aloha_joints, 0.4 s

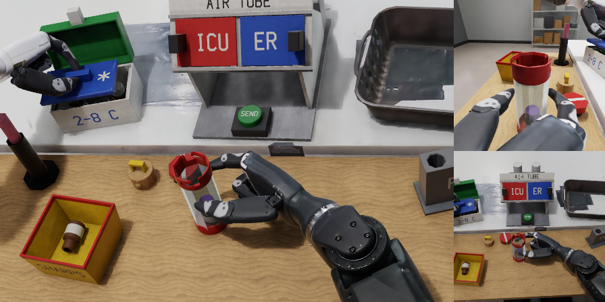R joints -30 -9 28 22 11 4 21, 440 68 53, -21 97 -10, 98 21 -2, 41, tips 8 88 167, 8 148 177, -5 102 119, -25 104 120, -43 106 119. L joints -64 50 -78 31 -25 14 4, 610 293 81, 26 -46 -85, 95 25 16, 10, tips -17 92 164, -17 132 174, -2 100 118, 18 103 120, 36 106 119. Camera 18 -210 693, 58 31 -76, 22 -95 -22
[-1.116, 0.875, -1.368, 0.536, -0.439, 0.247, 0.064, 0.11, -0.017, 0.092, 0.164, -0.017, 0.132, 0.174, -0.002, 0.100, 0.118, 0.018, 0.103, 0.120, 0.036, 0.106, 0.119, -0.529, -0.157, 0.484, 0.391, 0.198, 0.062, 0.364, 0.45, 0.008, 0.088, 0.167, 0.008, 0.148, 0.177, -0.005, 0.102, 0.119, -0.025, 0.104, 0.120, -0.043, 0.106, 0.119]

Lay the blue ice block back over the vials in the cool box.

[-1.132, 0.841, -1.399, 0.575, -0.458, 0.230, 0.080, 0.00, -0.017, 0.092, 0.164, -0.017, 0.132, 0.174, -0.002, 0.100, 0.118, 0.018, 0.103, 0.120, 0.036, 0.106, 0.119, -0.529, -0.157, 0.484, 0.391, 0.199, 0.062, 0.364, 0.00, 0.008, 0.088, 0.167, 0.008, 0.148, 0.177, -0.005, 0.102, 0.119, -0.025, 0.104, 0.120, -0.043, 0.106, 0.119]
